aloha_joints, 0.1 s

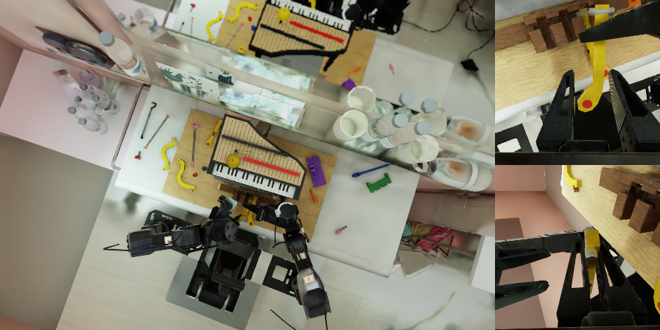R joints 36 101 -66 -3 48 55, 254 17 168, -1 92 -39, 17 -38 -91, 8. L joints -61 98 -102 60 13 -46, 213 46 207, 41 -37 -83, -24 -93 29, 28. Camera 329 46 1296, 6 2 -100, 36 -93 0
[-1.057, 1.715, -1.778, 1.049, 0.231, -0.795, 0.28, 0.637, 1.764, -1.144, -0.048, 0.839, 0.954, 0.08]

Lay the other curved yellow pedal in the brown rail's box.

[-1.071, 1.711, -1.742, 1.004, 0.236, -0.807, 0.29, 0.637, 1.764, -1.144, -0.048, 0.839, 0.954, 0.00]
